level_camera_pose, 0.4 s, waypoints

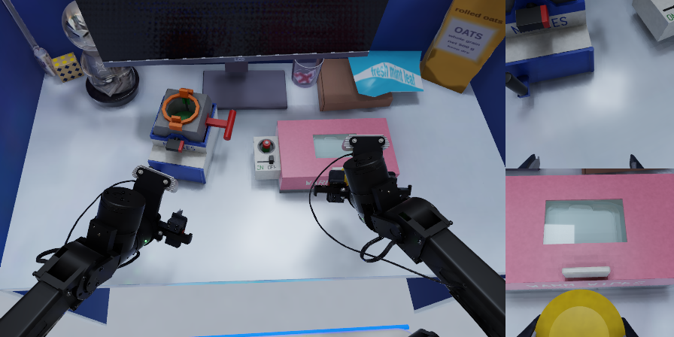R 213 685 340, 2 73 69, 100 0 -3, 50. L -151 694 275, 25 71 66, 93 0 -37, 59. Camera 851, 2 89 46, 100 -2 0
R553671335502573569600500497050 L462673319525571566593500463059

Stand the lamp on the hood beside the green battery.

R543670342501570571600501499037 L455673312528570565592500460060
